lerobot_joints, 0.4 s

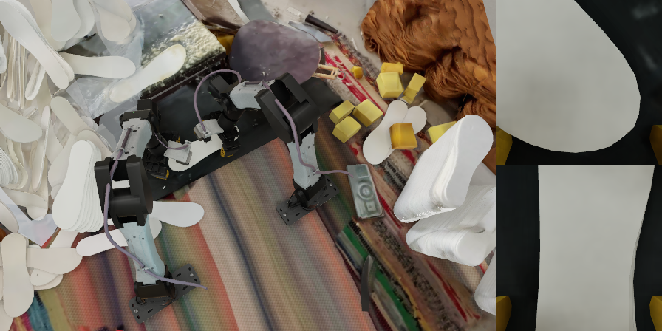R joints 9 113 64 -37 -30 -80, 329 -110 14, -2 52 -86, 100 1 -1, 94. L joints -26 129 96 -61 10 110, 355 46 13, -14 -12 -98, -70 72 1, 94. Camera -113 43 1023, 29 -19 -94, -54 -84 0
{"right_j1.pos": 9.1, "right_j2.pos": 112.9, "right_j3.pos": 64.4, "right_j4.pos": -37.3, "right_j5.pos": -30.3, "right_j6.pos": -80.0, "right_grip.pos": 100, "left_j1.pos": -26.0, "left_j2.pos": 129.1, "left_j3.pos": 95.9, "left_j4.pos": -61.1, "left_j5.pos": 10.1, "left_j6.pos": 110.0, "left_grip.pos": 99}

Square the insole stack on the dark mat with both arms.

{"right_j1.pos": 9.6, "right_j2.pos": 115.7, "right_j3.pos": 67.8, "right_j4.pos": -38.3, "right_j5.pos": -29.2, "right_j6.pos": -79.7, "right_grip.pos": 100, "left_j1.pos": -26.3, "left_j2.pos": 120.8, "left_j3.pos": 96.6, "left_j4.pos": -62.6, "left_j5.pos": 10.0, "left_j6.pos": 110.1, "left_grip.pos": 100}
